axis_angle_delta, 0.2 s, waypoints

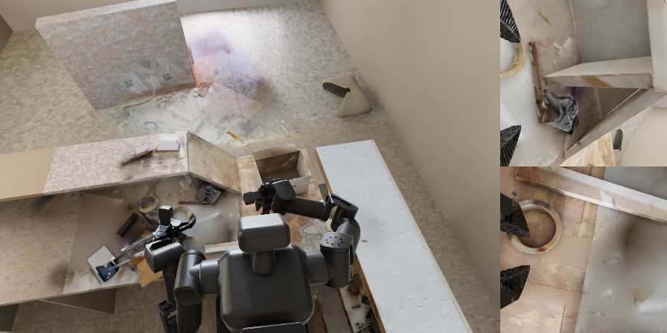R 366 -31 71, -7 25 -97, 97 25 0, 37. L 381 332 155, 79 -22 -58, -26 -97 1, 95. Camera -184 34 1356, 55 -3 -84, -9 -100 -3

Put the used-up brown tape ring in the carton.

right position: 0.0 0.2 -0.7; rotation: -0.10 -0.66 0.74 0.2; gripper: 3.6
